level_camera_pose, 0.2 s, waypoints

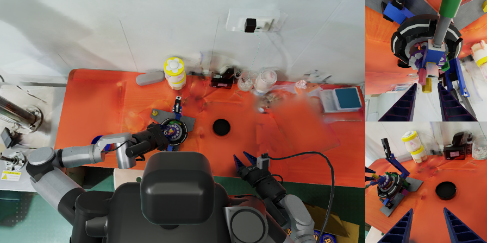R 242 1030 188, -43 39 81, 90 29 33, 50. L -57 1069 300, 50 75 43, -51 -15 85, 35. Camera 1244, 0 95 31, 100 0 0
R561758297457539581590529533050 L486767325550575543449485585035

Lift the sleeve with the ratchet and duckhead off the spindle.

R561758297457539581590530533050 L487768326550575543449486585036
